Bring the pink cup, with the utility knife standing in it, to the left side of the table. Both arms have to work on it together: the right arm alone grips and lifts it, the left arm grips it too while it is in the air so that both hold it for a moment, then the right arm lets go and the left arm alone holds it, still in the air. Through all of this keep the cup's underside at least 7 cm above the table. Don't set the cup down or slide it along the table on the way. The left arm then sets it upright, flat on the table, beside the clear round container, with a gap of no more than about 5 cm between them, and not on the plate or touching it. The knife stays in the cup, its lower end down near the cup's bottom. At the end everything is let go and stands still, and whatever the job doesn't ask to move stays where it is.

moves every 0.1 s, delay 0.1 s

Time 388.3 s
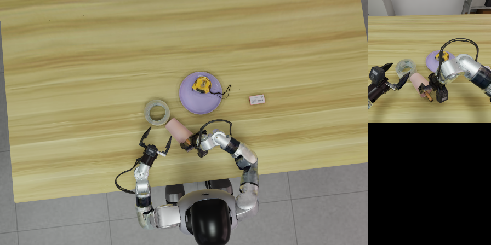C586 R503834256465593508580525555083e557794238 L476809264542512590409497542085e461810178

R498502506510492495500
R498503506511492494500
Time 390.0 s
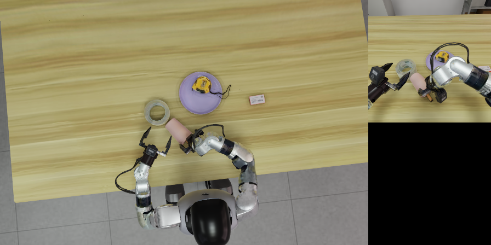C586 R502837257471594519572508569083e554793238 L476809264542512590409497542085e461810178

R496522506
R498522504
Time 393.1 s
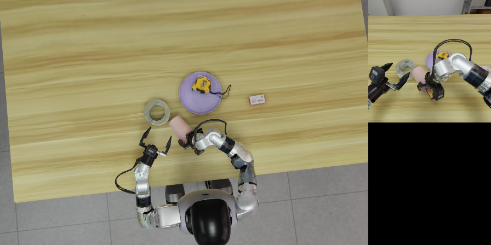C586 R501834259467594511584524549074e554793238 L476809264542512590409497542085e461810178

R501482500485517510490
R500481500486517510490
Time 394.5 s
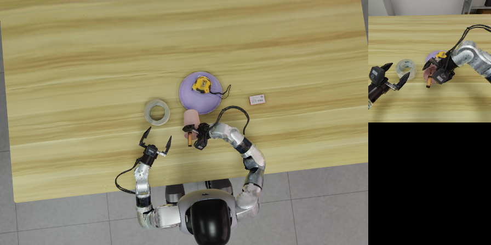C586 R503818262437577496572557460074e566794235 L476809264542512590409497542085e461810178

R500486505487517510490
R501485507487518510490
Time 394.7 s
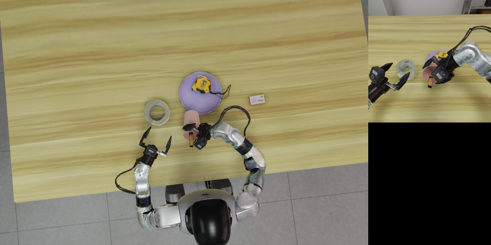C586 R503817263433574496564556448074e567795235 L476809264542512590409497542085e461810178

R501486507487518510490
R502487508487518510490e508499497
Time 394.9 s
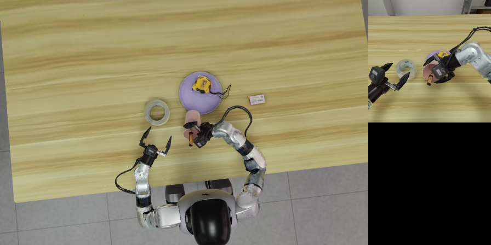C586 R503815264429570498555554437074e568795234 L476809264542512590409497542085e461810178

R501488508487518510490e508499497
R501490506486517509490
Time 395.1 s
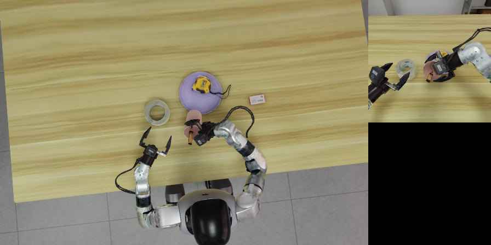C586 R504813266425566501545552427074e569796233 L476809264542512590409497542085e461810178

R499491504486516510490
R500489507487517510490
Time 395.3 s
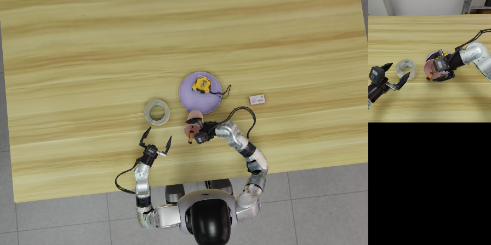C586 R504812266422563503535546419074e570796232 L476809264542512590409497542085e461810178

R500489507487518510490
R501490507487518509490
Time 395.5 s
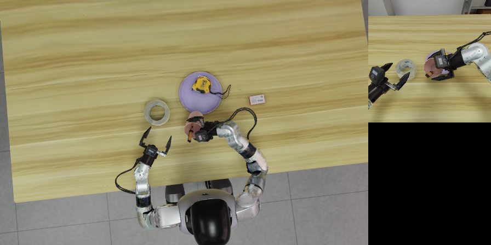C586 R504811267420559506524541412074e570797231 L476809264542512590409497542085e461810178

R501491507487518509490
R501491507487517509490
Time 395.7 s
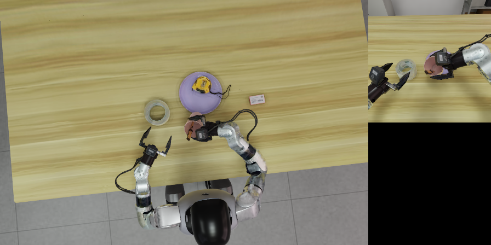C586 R503810268417555511509532406074e569799230 L476809264542512590409497542085e461810178

R501492506487517510490
R502493506487517509490
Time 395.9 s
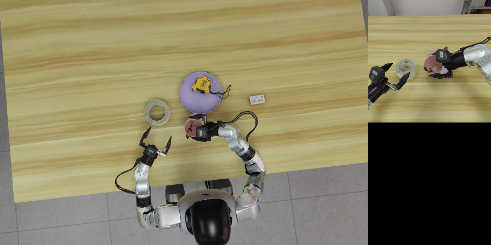C586 R503809269416553514501527404074e568800230 L476809264542512590409497542085e461810178

R501493505487518509490 L510502495498505500500
R501494505487518509490 L521504490497510500500
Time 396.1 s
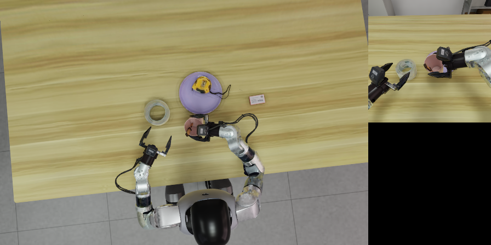C586 R503808270415550519489518402074e567802229 L476809264542512590410497543085e461810178

R502495504489516508490 L531506489496515499500
R503496504491513506490 L532505492497515499500
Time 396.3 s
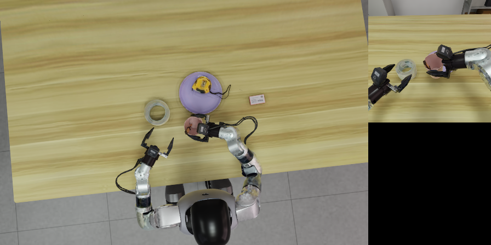C586 R503808271415547524478510403074e565803228 L481810262549514586414498550085e460810178

R502496503493510505490 L528505495497513499500
R501497502494507504490 L520504496497509499500
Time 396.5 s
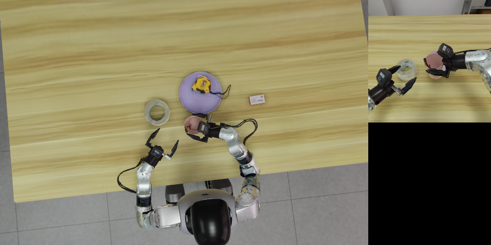C586 R503807271416546527471505404074e564804227 L486810261556515581418499557085e460810178

R501498501495506503490 L516504498497507500500
R501498500496505502490 L515503500498506500500
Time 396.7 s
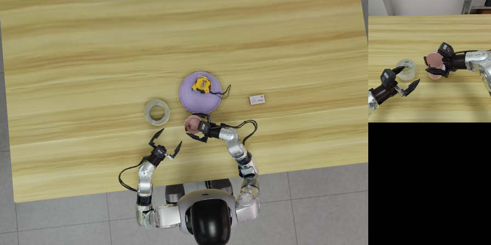C586 R504807272416546529468501405074e563805227 L489811260560517579420500560085e459810180

R501498500497504502490 L514502501499506500500
R501499500498504502490 L511503501498505500500
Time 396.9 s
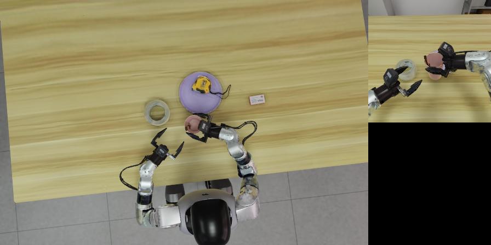C586 R504807272416546530465498406074e562805227 L492811261563517576423500564085e459810181

R500498499498503502490 L510504500498505500500
R500498499498503502490 L509503500498504500500
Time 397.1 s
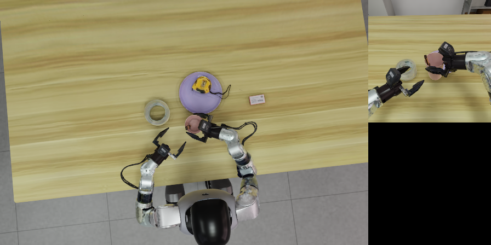C586 R504806272417545532463496407074e561805227 L493812261565518574425501566085e459810182

R500498500498503502490 L509503501499504500500
R500498499499502502490 L508502501499503500500
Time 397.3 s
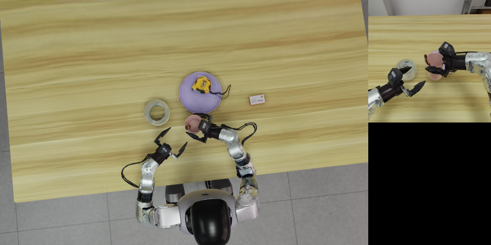C586 R504806272417545533460494408074e561806227 L495812261567518572426501568085e459810183

L505502500
L502501500
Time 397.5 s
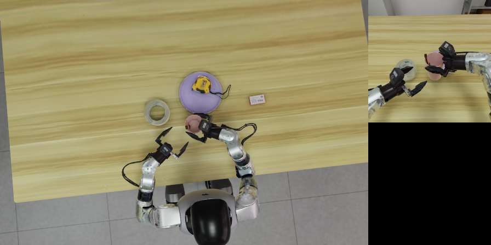C586 R504806272417545533460494409074e560806227 L496812261567518572427502568085e459810183

hold
hold
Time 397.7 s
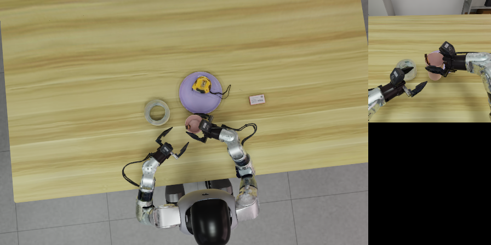C586 R504806272417544533460494409074e560806227 L496812261567518572427502568085e459810183

hold
hold
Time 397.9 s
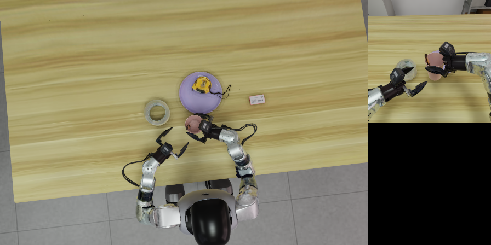C586 R504806272417544533460494409074e560806226 L496812261567518572427502568085e459810183

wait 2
L512503506503501498500
L524505511505501496500
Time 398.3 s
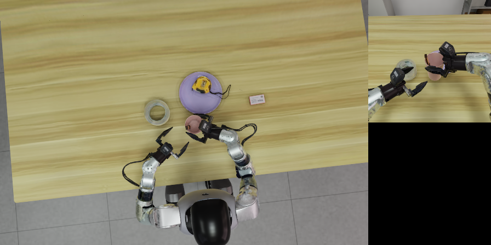C586 R504806272417544533460494409074e560806226 L498813262568516571428502569085e461811185

L528506516506500496500
L524506515504500498500
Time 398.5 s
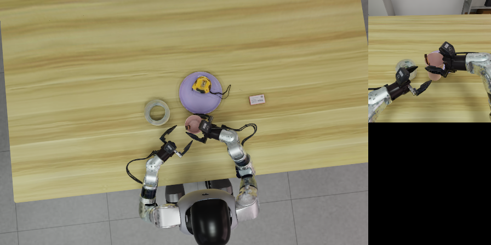C586 R504806272417544533460494408074e560806226 L502813264569512571428502569085e463813187

L519505513
L514504509
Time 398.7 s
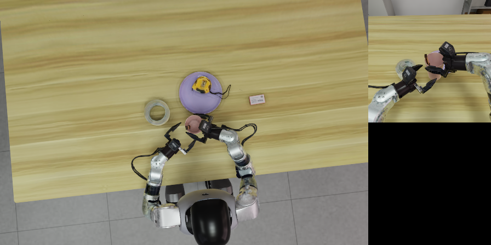C586 R504806272417544533460494408074e560806226 L506814267569511571428501569085e465814189

L511503508
L509501508
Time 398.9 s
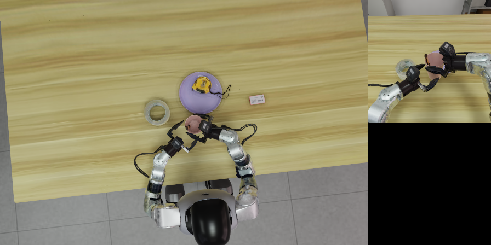C586 R504806272417544533460494408074e560806226 L508815268569511571428501570085e466814191

L508500507
L507501506
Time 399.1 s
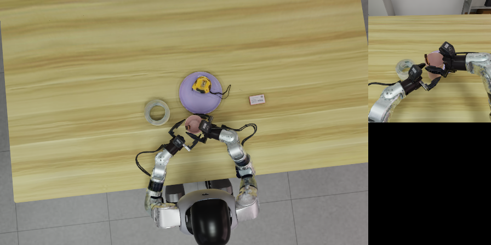C586 R504806272417544533460494408074e560806226 L509815269569511571428501570085e467815192

L507501506
L507501506
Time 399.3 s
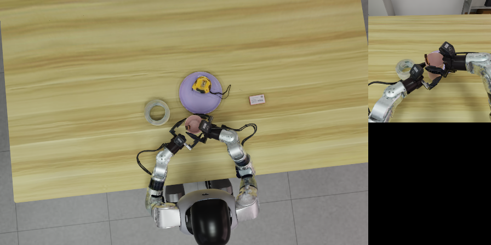C586 R504806272417544533460494408074e560806226 L510815270569511571428501569085e468815194

L507500506
L505500504
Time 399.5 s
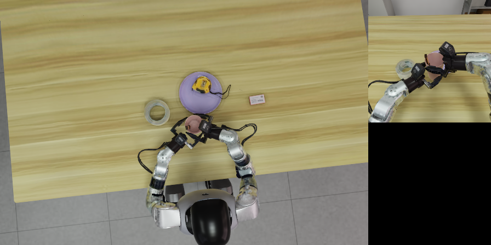C586 R504806272417544533460494408074e560806226 L511815272569511571428501569085e468815195

L503499502501500499460
L502499501501500499460
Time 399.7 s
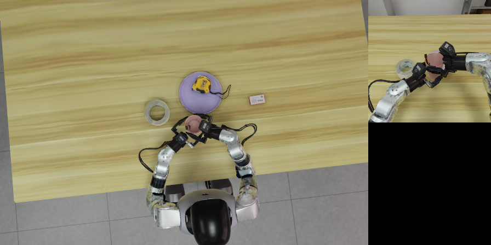C586 R504806272417544533460494408074e561806226 L511816272569511571428501569071e469815195

L502498500501500499460
L502498500501500500460
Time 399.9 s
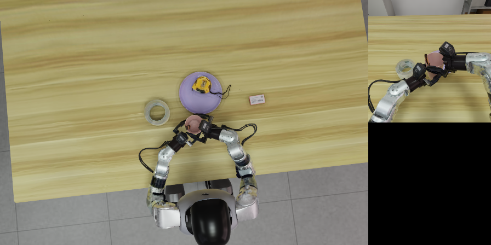C586 R504806272417544533460494408074e561806226 L511816272569511571428501569067e469815195

L502498500501500500460
L502498500501500500460
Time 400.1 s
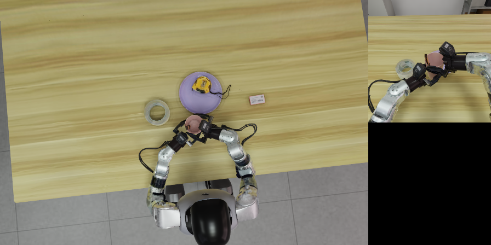C586 R504806272417544533460494408074e561806226 L512816272569511571428501569067e469815195

L501498500
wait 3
R499501500499500500514
